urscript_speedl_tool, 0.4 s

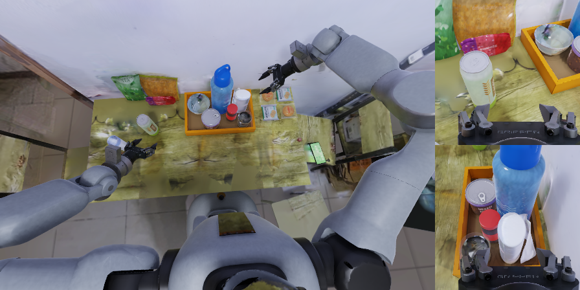R 201 723 471, -58 82 0, -1 0 100, 69. L -309 783 223, 19 73 65, 96 -1 -27, 74. Camera 957, 0 97 26, 100 -1 0

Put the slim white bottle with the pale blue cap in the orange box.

speedl(in_tool([0.000, 0.000, 0.000, 0.00, 0.00, 0.00]), a=5) # right
rq_move(82) # right
speedl(in_tool([-0.032, -0.100, -0.056, -0.07, -0.03, 0.07]), a=5) # left
rq_move(68) # left
